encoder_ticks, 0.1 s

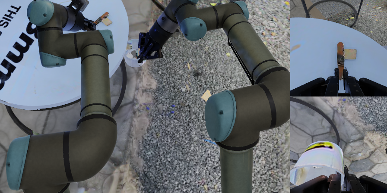R joints 92 -53 74 -93 -53 -114, 641 68 441, -27 59 -76, -93 -37 4, 7. L joints 86 -61 80 -134 -114 226, 767 225 531, 34 -43 -84, -81 -59 -3, 10. Camera 2 173 1655, 37 -7 -93, -19 -98 0
3094,1448,2886,986,1445,749,7,3025,1353,2962,522,756,4617,10

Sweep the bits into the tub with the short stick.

3094,1448,2886,986,1445,749,0,3014,1331,2996,508,759,4607,0
